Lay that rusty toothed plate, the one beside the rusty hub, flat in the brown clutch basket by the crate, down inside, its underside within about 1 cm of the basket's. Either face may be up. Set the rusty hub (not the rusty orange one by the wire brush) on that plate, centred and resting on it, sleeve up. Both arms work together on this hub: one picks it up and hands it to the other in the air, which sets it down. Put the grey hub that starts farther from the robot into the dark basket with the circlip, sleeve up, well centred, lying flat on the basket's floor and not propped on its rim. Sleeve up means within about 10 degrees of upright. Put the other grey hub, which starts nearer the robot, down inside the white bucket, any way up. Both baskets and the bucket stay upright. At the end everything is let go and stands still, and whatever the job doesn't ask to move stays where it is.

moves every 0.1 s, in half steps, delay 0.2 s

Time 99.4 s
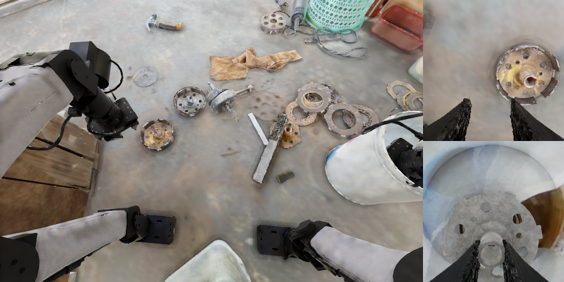C568 R608619275518598513563499423023 L436611302492599510580501559042

R508516510
R508514510
R508512510
R508510508
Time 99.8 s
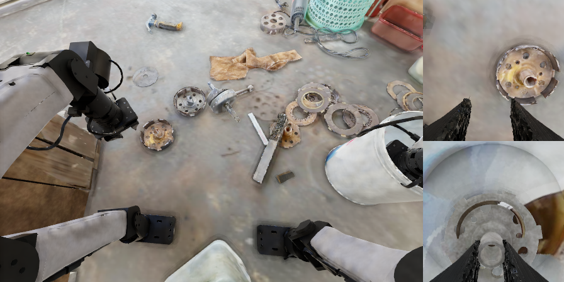C568 R609621275519597514563499423023 L436611302492599510580501559042

R506506509
R506504507502500500515
R506504507502500500515
R506504507502500500514
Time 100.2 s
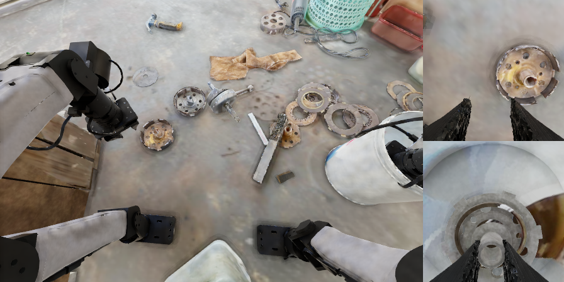C568 R609622275519597514563499423024 L436611302492599510580501559042

R503504505
R501504504
R500504502
hold
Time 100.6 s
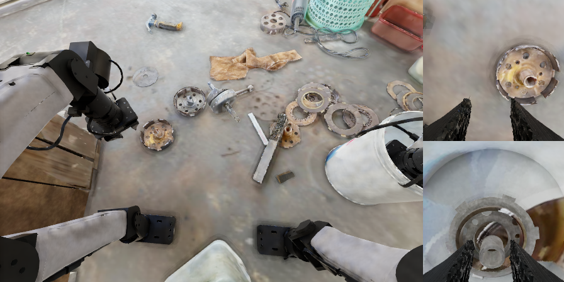C568 R610622276520597515563499423037 L436611302492599510580501559042

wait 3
R500490500
R500482500
R500460500
R498440500
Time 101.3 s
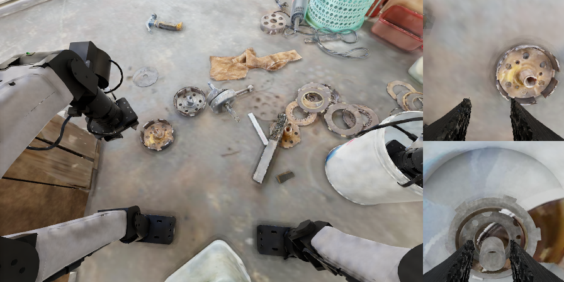C568 R610623276519597515563499423037 L436611302492599510580501559042

R495420495
R487410488
R480402484495500505500
R475398479495500505500
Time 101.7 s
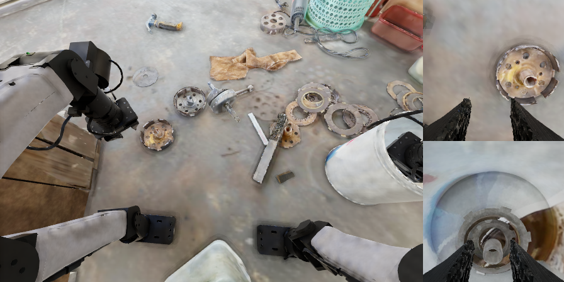C568 R613614279522596517563499423037 L436611302492599510580501559042

R472388475495500503500
R470382474497500503500
R469378472497500503500
R469380470497502503500
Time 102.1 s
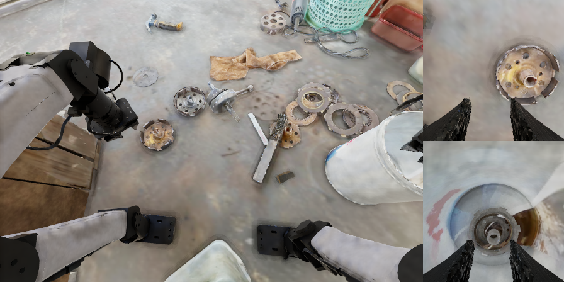C568 R614598280523596518564500423037 L436611302492599510580501559042

R468404468495502503500
R468434468492502508500
R471476470488502511500
R478498474488502511500
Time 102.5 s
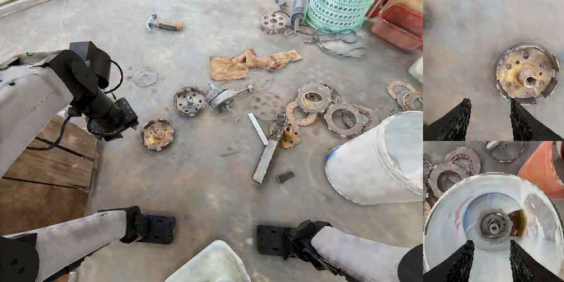C568 R613578280528593523564500423037 L436611302492599510580501559042

R481508478490502510500
R486504481492502508500
R488502482493502506500
R490500484495502503500
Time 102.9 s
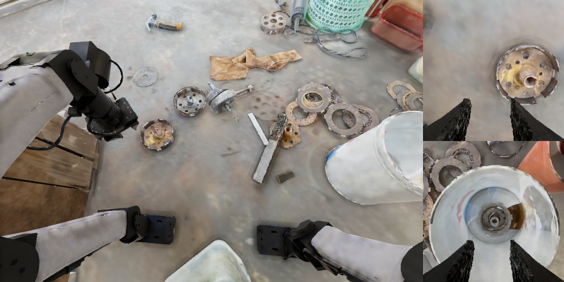C568 R611576278525595521564500423037 L436611302492599510580501559042

R493500487
R496498491
R499496494
R499496496
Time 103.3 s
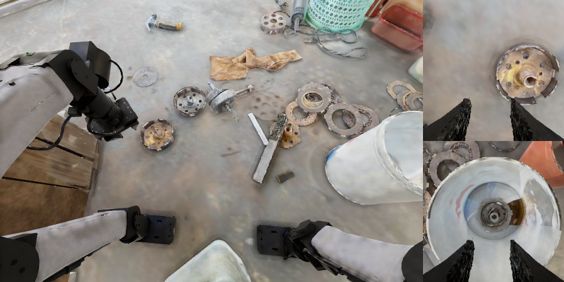C568 R610576277523596519564500423038 L436611302492599510580501559042

R500496498
hold
hold
hold
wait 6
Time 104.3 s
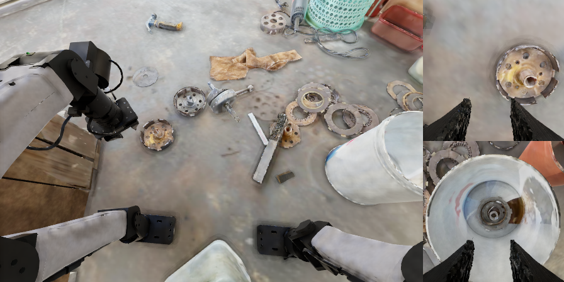C568 R610576276523596518563500423038 L436611302492599510580501559042

hold
hold
hold
hold
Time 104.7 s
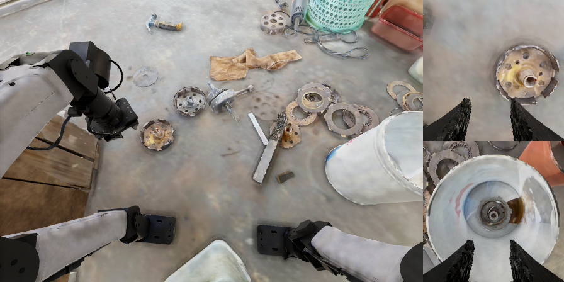C568 R610576276523595518563500423038 L436611302492599510580501559042

hold
hold
hold
hold
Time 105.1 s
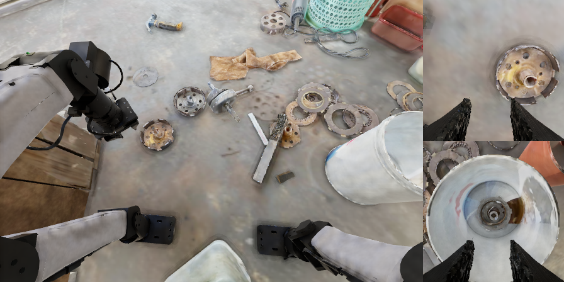C568 R610576276523595518563500423038 L436611302492599510580501559042

done
